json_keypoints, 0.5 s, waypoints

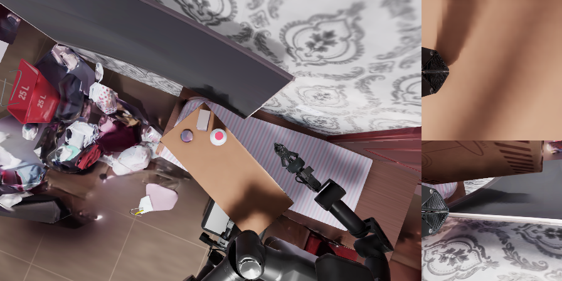R 422 190 360, 44 86 -26, 90 -44 5, 0. L -8 225 290, 100 3 8, -8 29 95, 0. Camera 270 483 1433, 4 2 -100, 40 -91 0
{"right": {"points": [369.4, 86.8, 391.6, 413.0, 194.3, 359.4, 431.0, 185.5, 360.4]}, "left": {"points": [-127.3, 222.4, 280.2, -8.5, 228.3, 299.2, -6.9, 222.6, 280.1]}}

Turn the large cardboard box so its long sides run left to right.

{"right": {"points": [391.4, -64.6, 357.1, 473.0, 12.2, 313.3, 485.0, -3.7, 312.2]}, "left": {"points": [-14.9, 167.2, 262.5, 88.2, 144.8, 320.6, 94.3, 137.0, 303.3]}}
